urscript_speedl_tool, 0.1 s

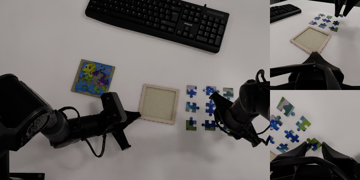R 243 816 180, -2 100 -2, 61 0 -79, 40. L -6 837 212, 78 53 33, 39 0 -92, 0. Camera 852, -1 94 33, 100 1 0

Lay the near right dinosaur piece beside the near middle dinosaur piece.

speedl(in_tool([0.013, 0.025, 0.040, 0.00, 0.00, 0.00]), a=5) # right
rq_move(158) # right
speedl(in_tool([0.000, 0.000, 0.000, 0.00, 0.00, 0.00]), a=5) # left
rq_move(255) # left
